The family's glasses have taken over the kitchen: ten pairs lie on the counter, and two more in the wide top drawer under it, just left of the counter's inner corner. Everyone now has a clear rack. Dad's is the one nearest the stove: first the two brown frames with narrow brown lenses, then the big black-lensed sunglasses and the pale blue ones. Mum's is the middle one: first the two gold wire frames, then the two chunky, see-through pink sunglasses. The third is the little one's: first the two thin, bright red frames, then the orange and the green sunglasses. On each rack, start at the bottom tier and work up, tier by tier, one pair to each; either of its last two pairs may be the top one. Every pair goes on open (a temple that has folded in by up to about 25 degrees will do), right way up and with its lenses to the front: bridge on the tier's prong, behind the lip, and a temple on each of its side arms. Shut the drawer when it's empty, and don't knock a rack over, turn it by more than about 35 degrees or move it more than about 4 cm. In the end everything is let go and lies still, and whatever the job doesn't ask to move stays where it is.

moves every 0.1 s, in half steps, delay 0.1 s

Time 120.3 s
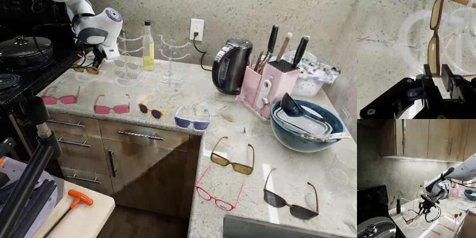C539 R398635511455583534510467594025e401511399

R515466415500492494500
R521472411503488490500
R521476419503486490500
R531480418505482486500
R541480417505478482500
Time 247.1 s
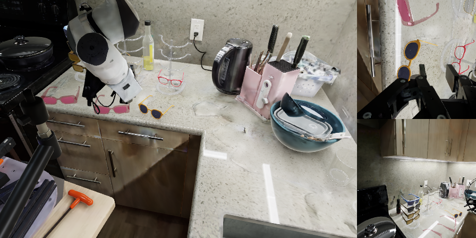C539 R462616429510573568507432573033e398474360

R544582431
R537570439500504500500
R537574437500506502500
R539576437
R542582431500506502500
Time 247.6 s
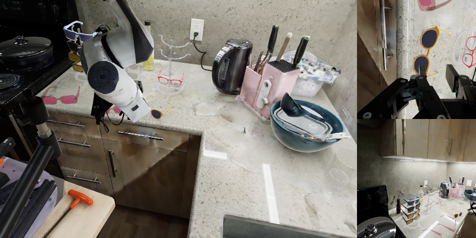C539 R469626421510571570508429570033e407479363

R533572440
R533578438500504502500
R535582441502504502500
R539586437
R538598447508504501500
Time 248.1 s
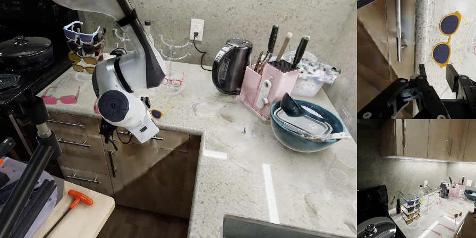C539 R476636414511568573509427567033e417488365

R537608461512504501500
R526598472512504501500
R519602493514504501500
R511600513520502500500
R506590523518502499500
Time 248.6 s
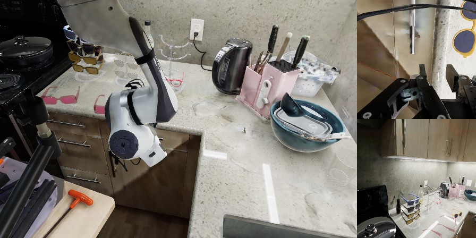C539 R483649411513559580509419559033e429501365

R502588526518502499500
R502582522518504499500
R502572520516504501500
R501564514514504501500
R500552506508502503500
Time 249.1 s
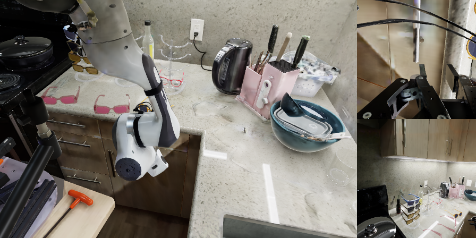C539 R485661418514547587506412546033e437517366

R498546502506502502500
R496540500504502502500
R494536500504504502500
R492534497504504502500
R490534497504504502500
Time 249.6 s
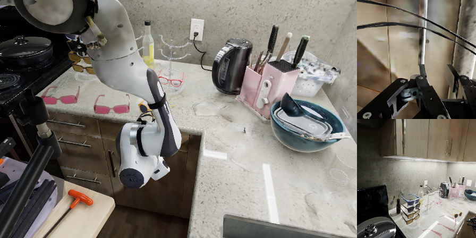C539 R486665422514541590505409541033e440524366

R490536495504504504500
R491532493
R491528489
R491524487
R489520485
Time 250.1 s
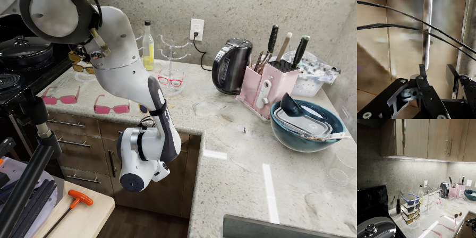C539 R486668423515538591505408538033e441529365

R489518485
R489516485
R491512489
R493506493
R494502498
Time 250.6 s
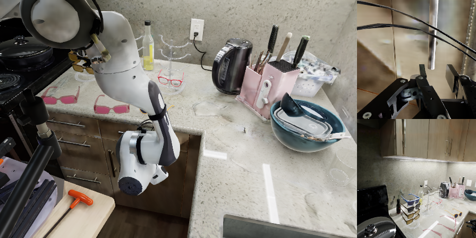C539 R485670422516538591507408538033e442530364

R496500500
hold
hold
R500496498
R500494500
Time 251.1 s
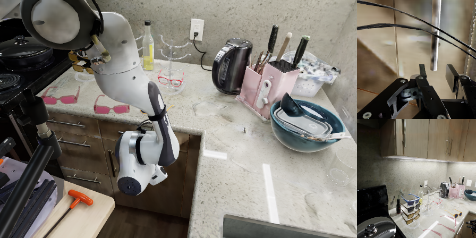C539 R485671422516539591508408538033e442530364

R500494500
R500494500
R498494500
R498496500
hold
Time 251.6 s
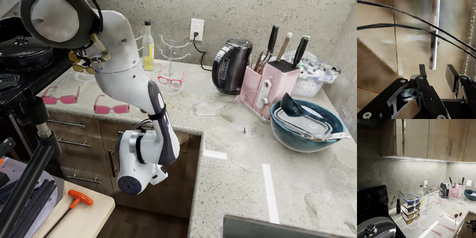C539 R485670421516539591507408539033e441530364

hold
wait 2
R501510516
R504514530
R507520539
R513522541
